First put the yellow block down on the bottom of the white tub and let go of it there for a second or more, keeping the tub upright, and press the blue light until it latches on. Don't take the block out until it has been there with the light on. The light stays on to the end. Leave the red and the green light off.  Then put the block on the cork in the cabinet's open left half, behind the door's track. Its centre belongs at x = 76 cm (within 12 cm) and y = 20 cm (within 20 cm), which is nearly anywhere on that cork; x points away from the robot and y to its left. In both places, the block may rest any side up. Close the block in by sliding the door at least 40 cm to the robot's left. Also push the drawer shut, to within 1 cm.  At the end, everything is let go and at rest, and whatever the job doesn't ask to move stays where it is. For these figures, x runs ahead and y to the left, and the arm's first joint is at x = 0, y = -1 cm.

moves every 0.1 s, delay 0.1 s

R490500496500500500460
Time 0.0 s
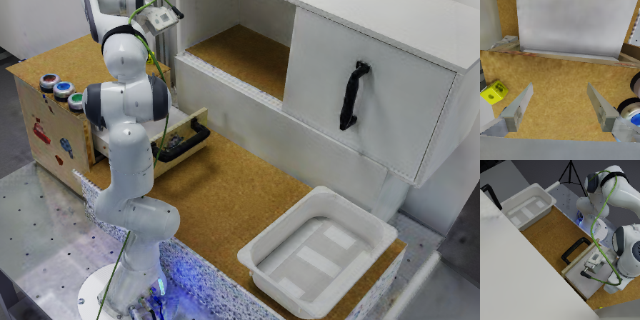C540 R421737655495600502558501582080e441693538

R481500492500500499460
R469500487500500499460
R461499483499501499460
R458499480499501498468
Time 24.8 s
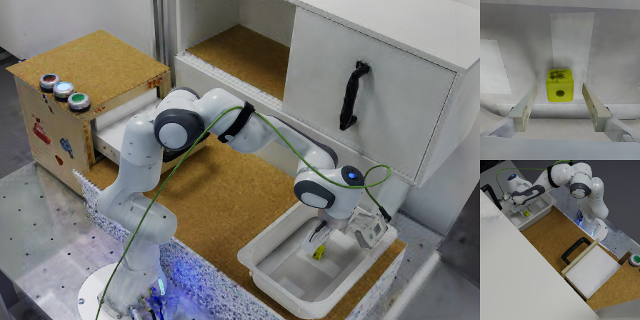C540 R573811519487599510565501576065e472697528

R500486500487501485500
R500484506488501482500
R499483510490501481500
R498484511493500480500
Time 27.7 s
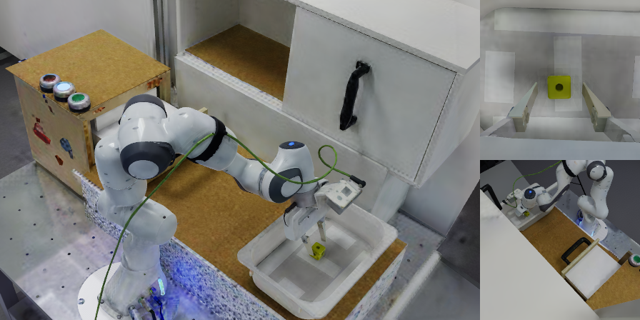C540 R574807518530592475564500576066e456693504

R503511499
R503512499
R502513499
R502510499
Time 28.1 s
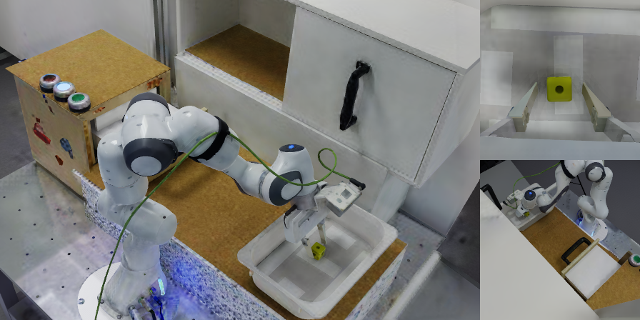C540 R575810518530592475564500577066e457692507

R503507499
R503504500
R503502500
R503502499
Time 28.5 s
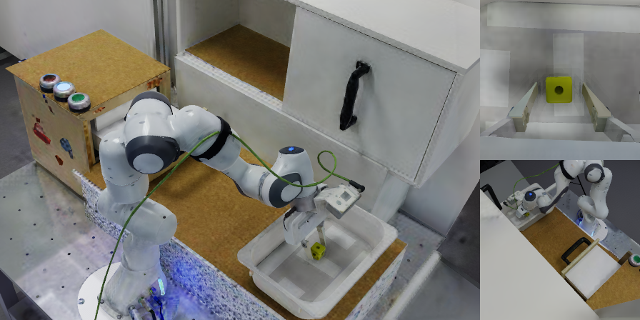C540 R575811518530592474564500576066e458692508

R503502499
R503501499
R503500500
R503499501
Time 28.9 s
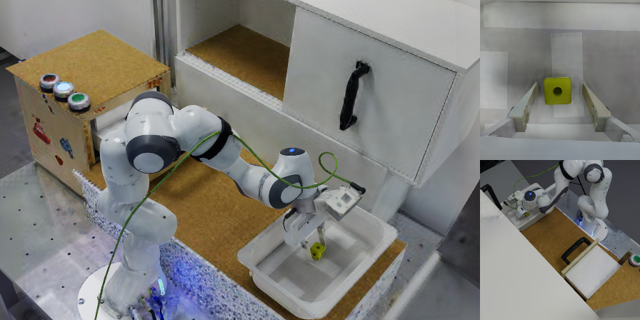C540 R574812518529592475566499575066e459693509

R503498501
R502498500
hold
hold
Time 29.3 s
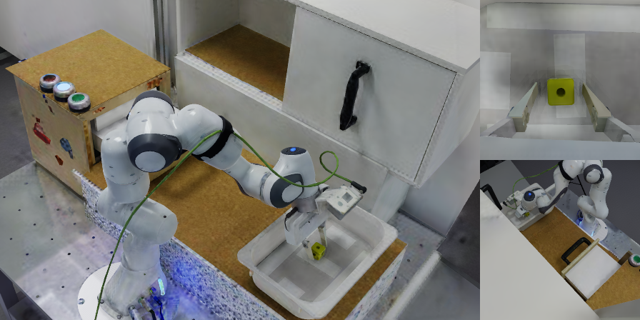C540 R576811518530592475565500576066e459693509

hold
hold
hold
R499500500500501500460
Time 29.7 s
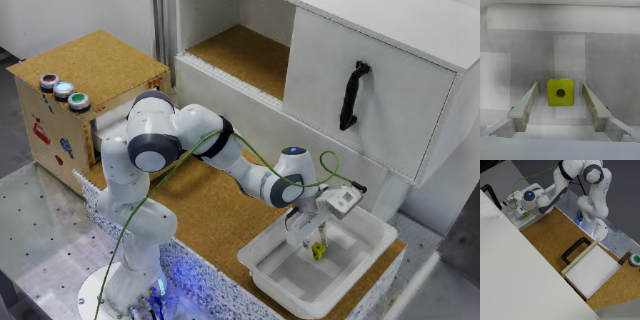C540 R576811518530592475565500576066e459693509

R499500500500501500460
R499500500500501500460
R499500500500501500467
R499500500500501500467
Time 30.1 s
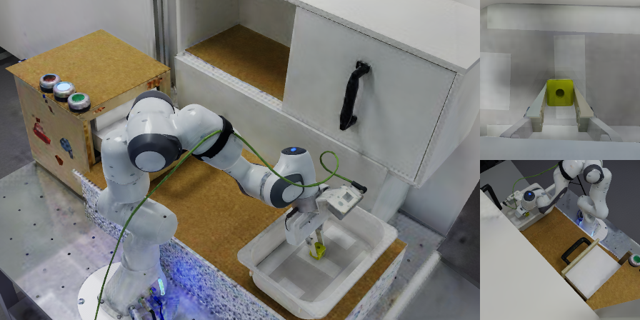C540 R576811518530592475565500576034e459693509

R499500500500501500467
hold
hold
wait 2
R497489500
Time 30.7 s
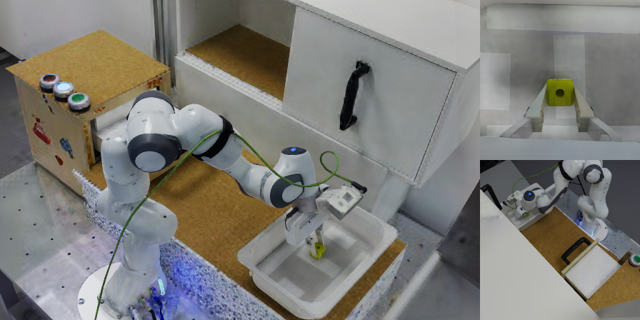C540 R576811518530592475566500575034e459693509

R495478500
R493460500
R492444500
R489434500
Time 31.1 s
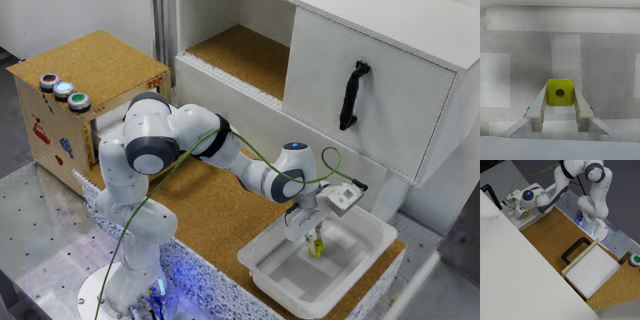C540 R574805518527592472567503574034e456693504

R486430500502498498490
R481433504502498498490
R477438508501497498490
R473447514500490498490
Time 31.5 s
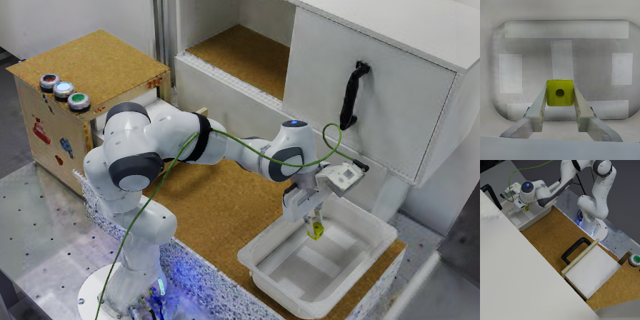C540 R570786520527593474568501573034e447694493

R471455518500484498490
R469465522500480498490
R466472524500478497490
R464479526500479497490
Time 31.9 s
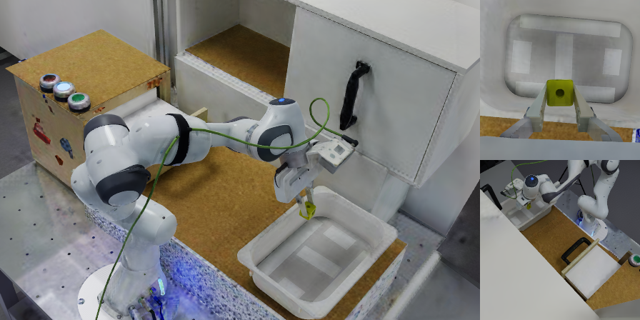C540 R562774527531593478557501582034e438697484

R463482527500479497490
R464484528499480498490
R464484529499480498490
R465484532500480498490
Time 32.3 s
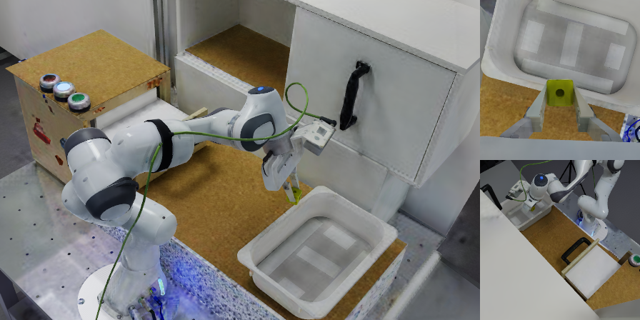C540 R552768536535592483542501591034e432701477

R466485534501480498490
R466485535501480499490
R467486535501481499490
R468486536501481499490
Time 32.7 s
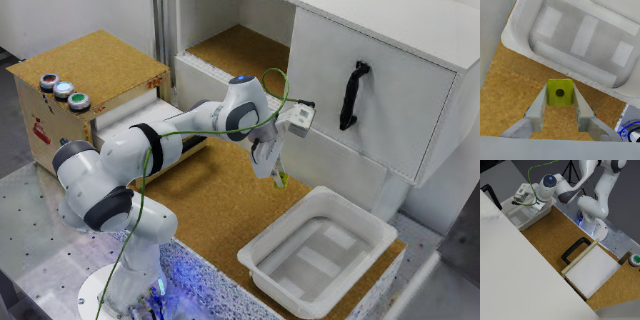C540 R543763546539591489526501597034e430705472

R470487538501481499490
R471487539500480500490
R473488539500480500490
R475488540500480500490
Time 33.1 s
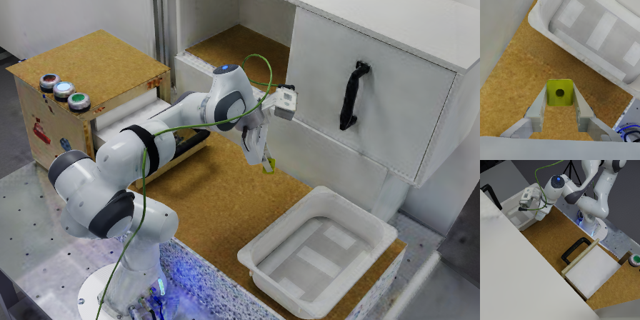C540 R535759557541591496509500600034e431707468

R477487541500481499490
R479486542500481499490
R481485543500481499490
R483485545500481499490
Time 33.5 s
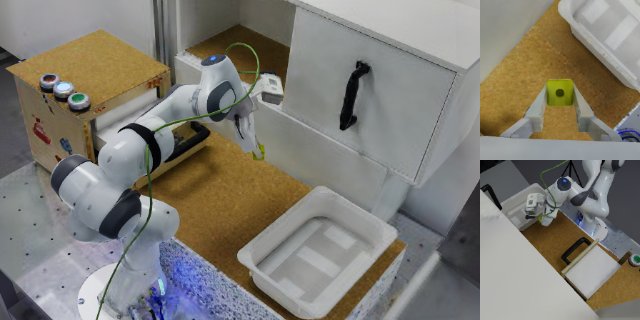C540 R527756569541591503492500600034e434707467

R486486546500481499490
R489487549500481499490
R491488551500482499490
R494488554501482499490
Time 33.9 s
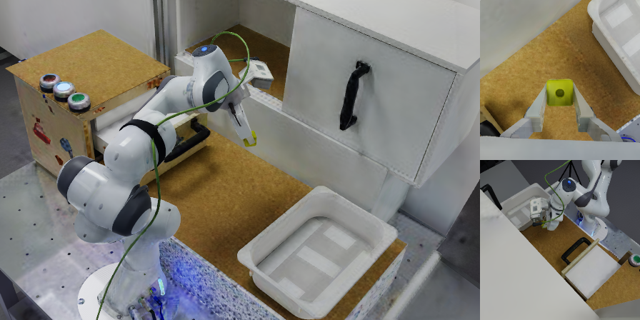C540 R521752581540591510475500597034e439706469

R495489555501482499490
R497489556500482499490
R498490556500482499490
R500491557500482499490
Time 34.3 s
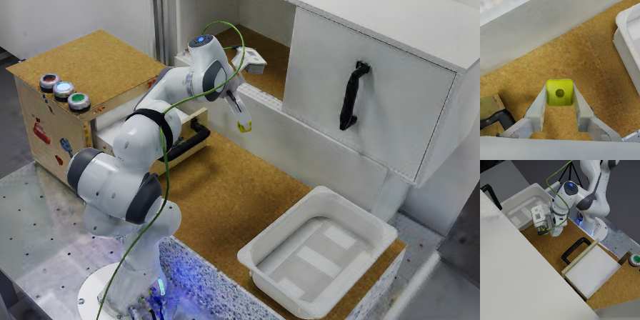C540 R518749594538591517460500591034e444702474

R502491557501482499490
R503492557501483499490
R503492557501483499490
R504492557501482499490
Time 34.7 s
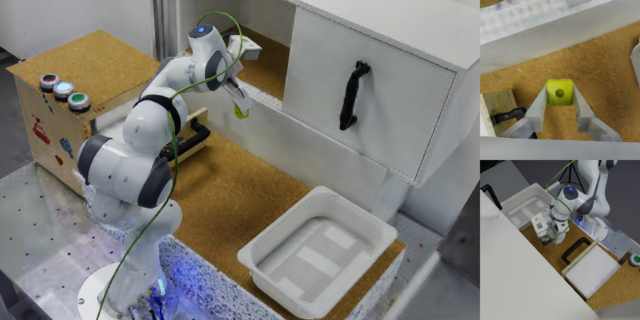C540 R516747608536591523446500584034e449699482

R504493558501481499490
R507494559501479499490
R508494559501478499490
R511495558500483499490
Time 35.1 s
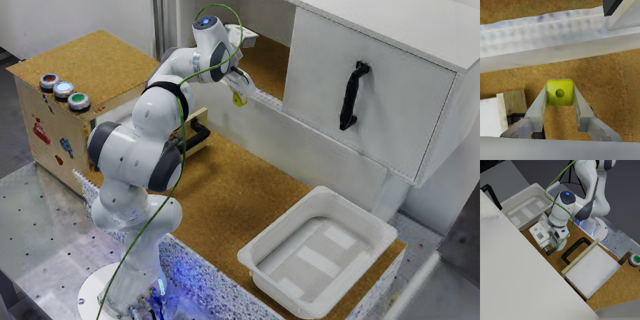C540 R514745623530591530431499572034e453695491

R513495558500489498490
R516496559500494498490
R518497560501497498490
R521499560501498498490
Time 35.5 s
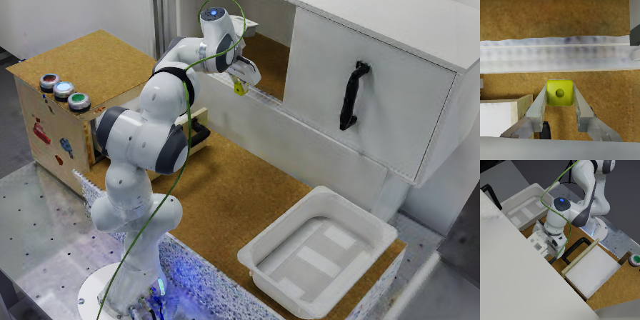C540 R516744636527591532426499567034e455693504

R524500559500498497490
R527500557500498497490
R528500557500498497490
R529502554500498497490
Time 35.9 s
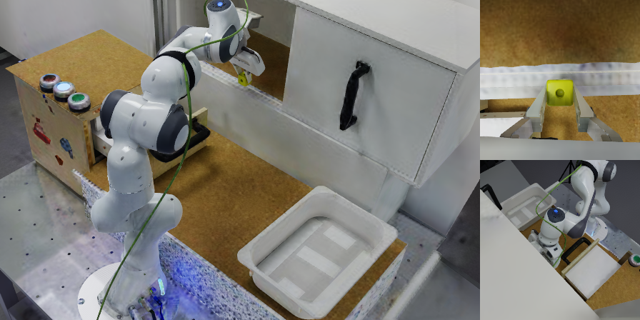C540 R520744650526591532426498567034e454692519

R527503550501498496490
R524504542501498496490
R521508534501498496490
R519510526500499496490
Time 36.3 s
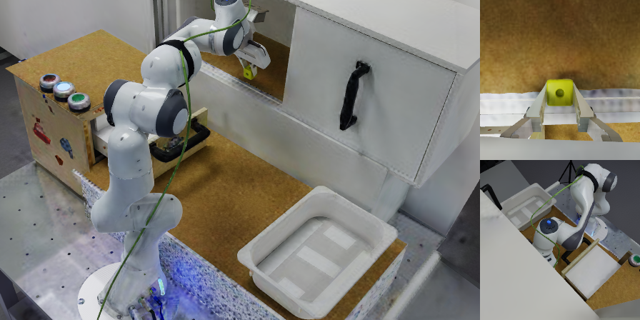C540 R524745661527591532425499566034e453693532

R518511520501499497490
R516510517501498497490
R514507513501498497490
R513507511501498497490
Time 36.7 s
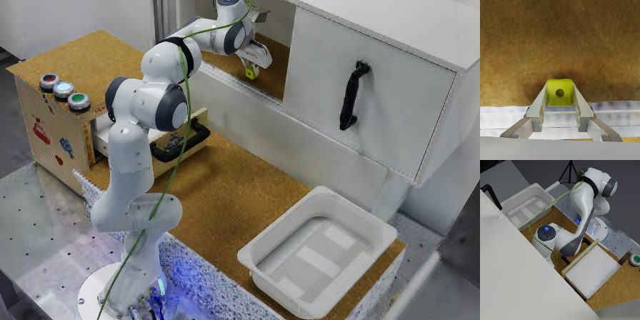C540 R526748665527591531426499567034e452694538

R512507510501498497490
R512509509502498498490
R513510509502498498490
R512510508501498498490
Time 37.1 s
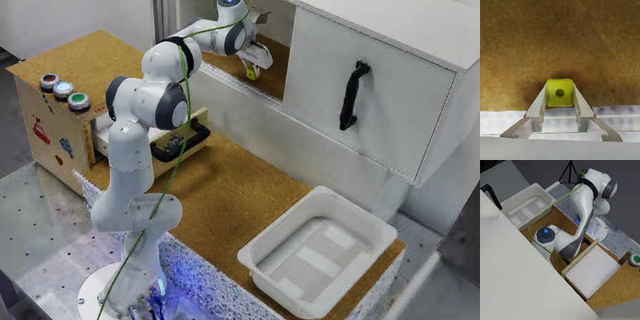C540 R526750666527591531425499567034e452695539

R511508507501498497490
R510505507501498497490
R509503507502498497490
R509502506502498498490
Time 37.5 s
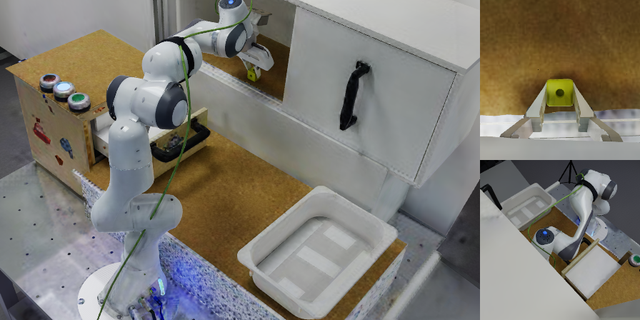C540 R527751666528591531425500567034e452695541

R508503505501498498490
R507503504
R505503503
R502502502
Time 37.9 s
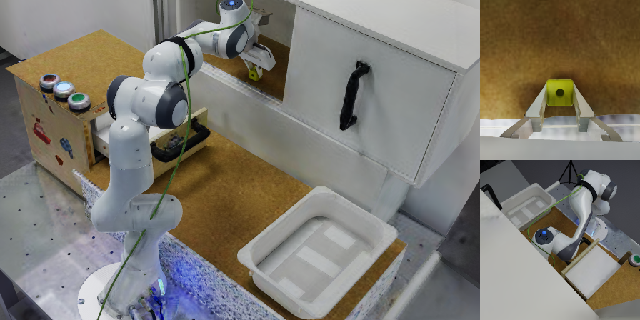C540 R529751667528590532425500566034e452695541

R501502501
R500502501
R500502500
R500502500
R499502500
R499502500
R499502500
R499502500
R499502499
R499502499
R499502499500500500525
R499502499500500500525
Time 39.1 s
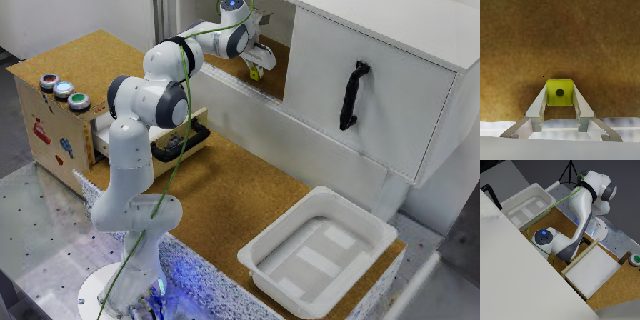C540 R529751668529590533424500565037e452695542

R499502499500500500520
R499498499
R499494499
R499493499
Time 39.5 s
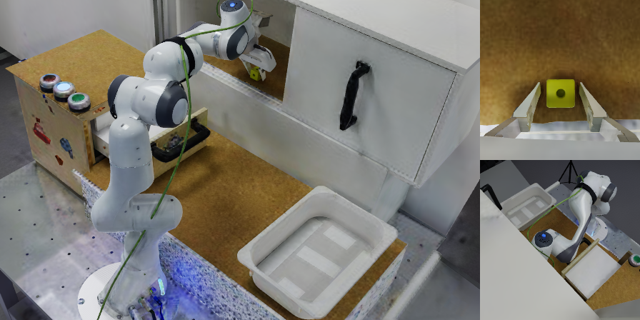C540 R530753668529590531424501565057e452696542

R499493499
R491488491
R485484483
R477481473
R471481464
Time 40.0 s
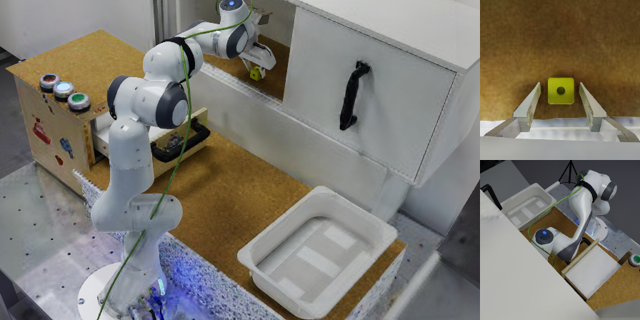C540 R528749667529589534424500565057e453694538

R467482457501501499500
R466484453502501498500
R468487450504501497500
R469489448505500496500
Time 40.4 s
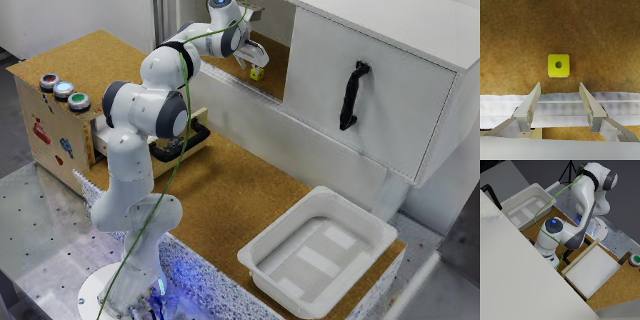C540 R521742657532588536424501565057e453692523

R474490447507500496500
R479490447508500495500
R486490446508501495500
R492490446507501495500
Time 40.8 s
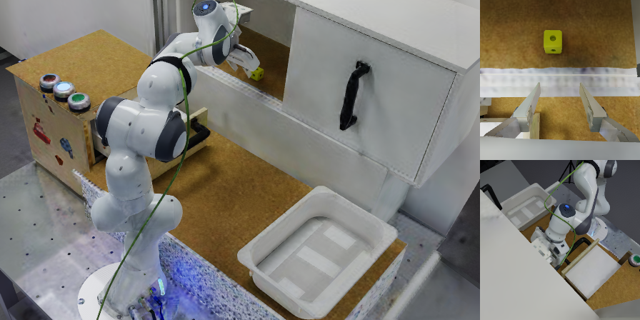C540 R515737643536584541424501565057e453692504

R499490447507501495500
R505490449507501495500
R513491451507501495515
R518491452507501495515
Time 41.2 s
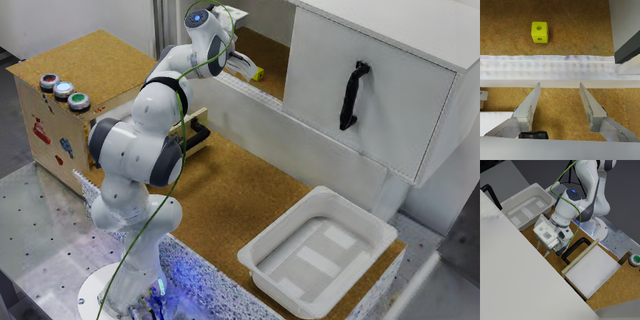C540 R516731630540579547424501565065e452696488

R523492455506501495507
R526492457505501495500
R529493459504500496500
R532493461504500496500
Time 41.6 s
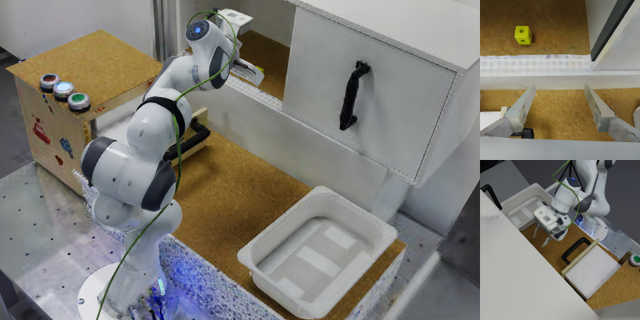C540 R522727617545574551425500566072e450701476

R533494461504499496500
R534494462503499496500
R534494462503499497500
R533493462503500497500
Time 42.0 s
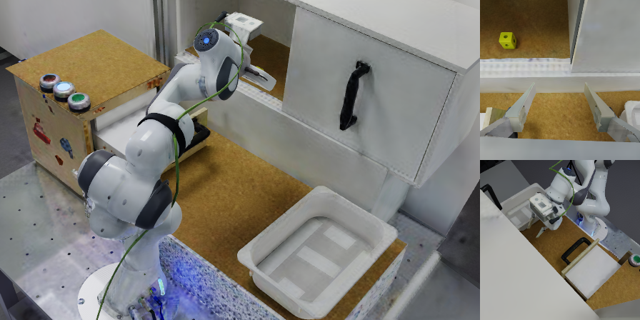C540 R531722607547570554425500566072e449706469

R534493462503500496500
R534493462503500496500
R534494463503500496500
R535494463503500497500
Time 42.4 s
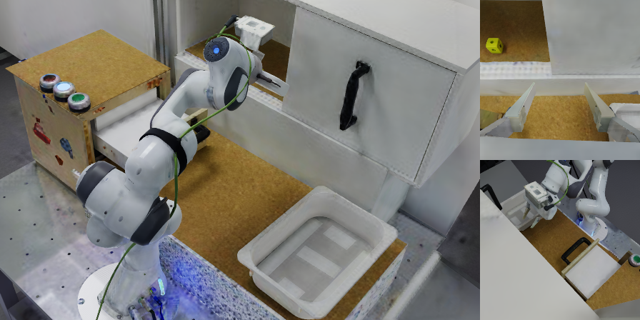C540 R540718596549566557425500566072e448710463

R535493463503500497500
R536492463503500497500
R537491463503500496500
R538491463503500496500
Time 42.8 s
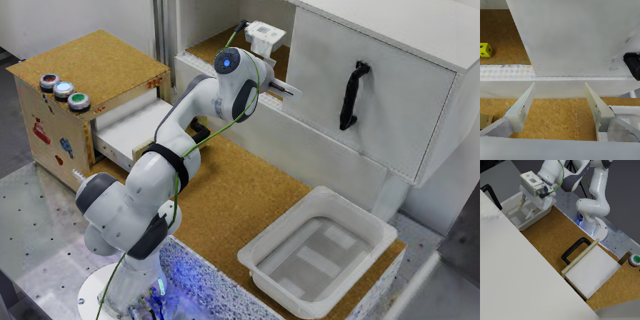C540 R548714585551562560424499565072e448715458

R538491463503500496500
R538492463503501497500
R539492463503501497500
R539492464502501497500
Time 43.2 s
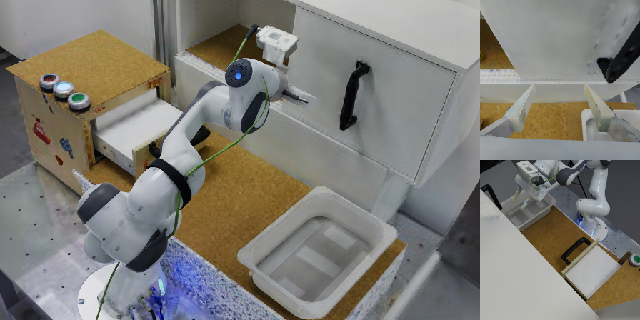C540 R557710574554557562425499566072e449719454

R542492467504500495500
R544492470505500494500
R548494479504500496500
R551496488
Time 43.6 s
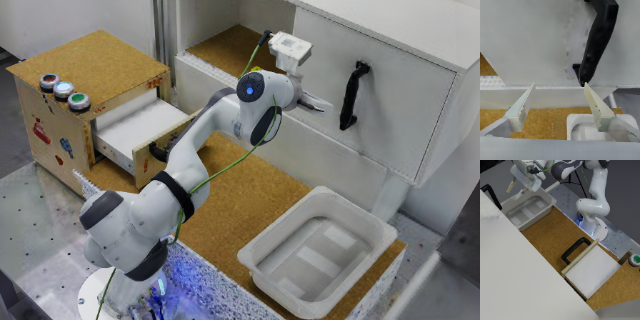C540 R568706564558550565425500567072e451722452

R552499503
R550500513
R545502517
R540504520496501500500
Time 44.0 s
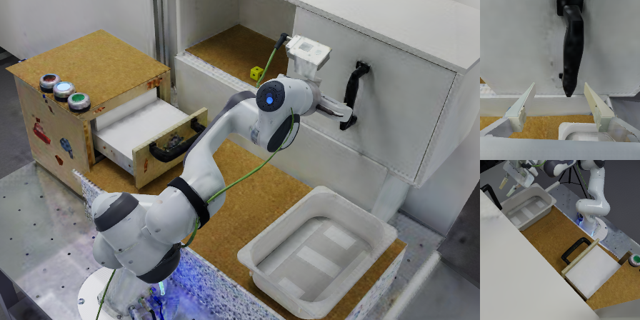C540 R578704564556548568424497565072e458723453

R535505518496501500500
R531505516496502500500
R528506514496502500500
R525506510496502500500
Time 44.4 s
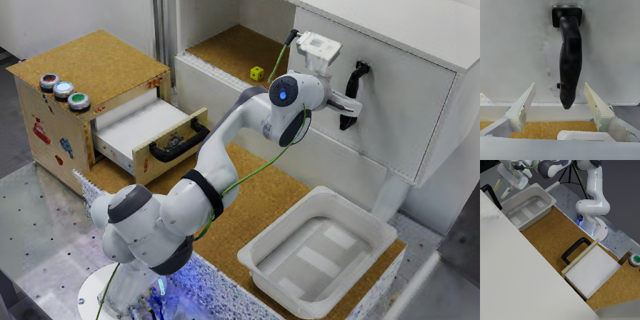C540 R583704569555548568423498564072e464721456

R523506509497502500500
R522506509497502500500
R521506510497502500500
R521506511497502500500
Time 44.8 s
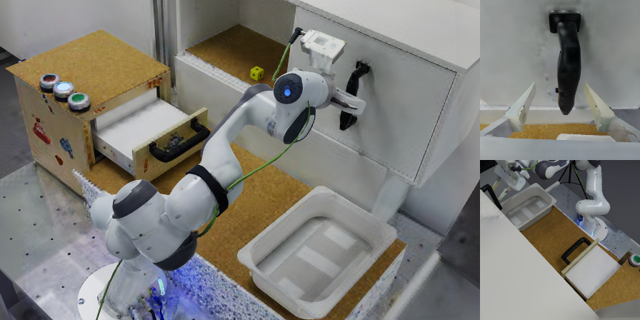C540 R585704570556549567424498564072e466719458

R520506510497502500500
R518506508497502500500
R517506505497502500500
R515505504497502500500
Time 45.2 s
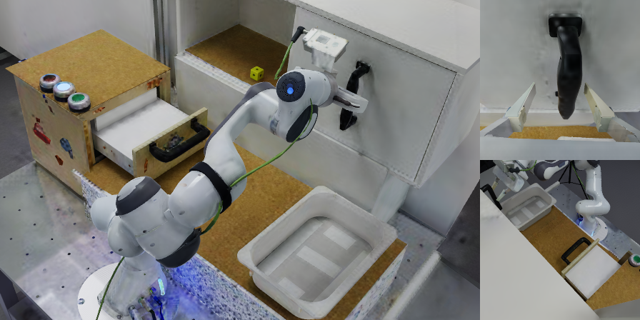C540 R587704572556549567424498564072e467718460

R514505503497502500500
R512505503497502500500
R509503503
R505501502
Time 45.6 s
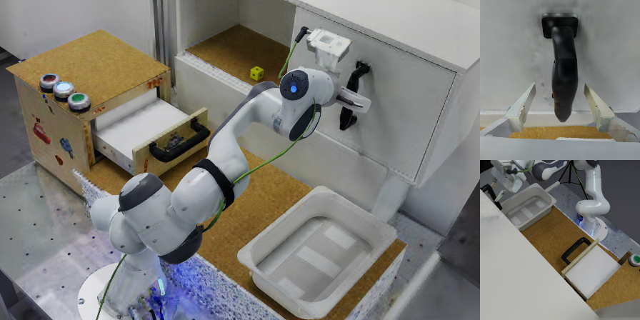C540 R590705573556550566424500565072e469717462

hold
hold
R499500498
R498501498
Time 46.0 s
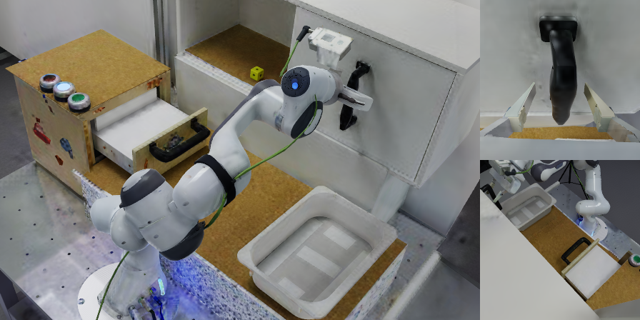C540 R591705573557551565425501566072e469716463

R498501499
R498501499
R498501499
R498501499
R498501499
R498501499
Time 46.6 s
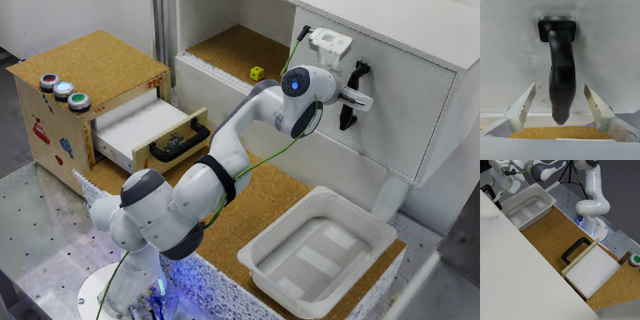C540 R591705573557551564425500566072e469716463

R498501499501499500460
R498501499501499500460
R498502499500499500460
R498502500500499500463
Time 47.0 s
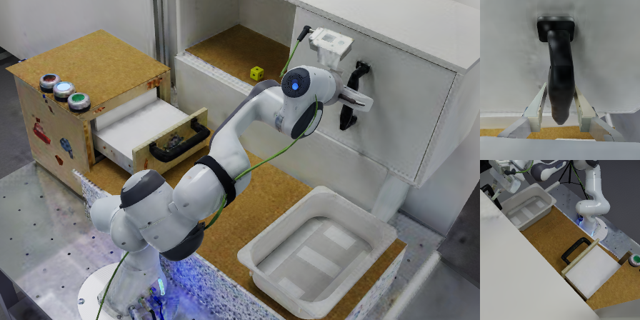C540 R591705573557550565425500566030e469717463

R498502501500499500472
R498502501500499500472
R498502501500499500472
R490502508
R482502515
R472501524
